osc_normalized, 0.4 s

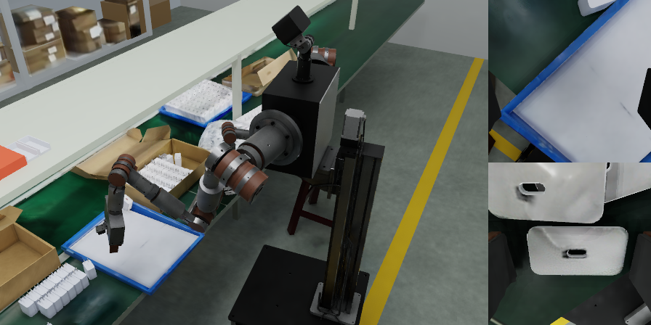R 409 -164 18, 1 0 -100, -80 -61 -1, 61. L 572 455 209, 24 2 -97, 64 -75 15, 72. Base. Camera -246 1326 1286, 30 -77 -56, -93 -37 0

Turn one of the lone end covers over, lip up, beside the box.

[-0.003, -0.001, -0.001, -0.004, 0.003, 0.001, -0.53, 0.000, 0.000, 0.000, 0.000, 0.000, 0.000, -1.00, 0.002, 0.001, -0.002]
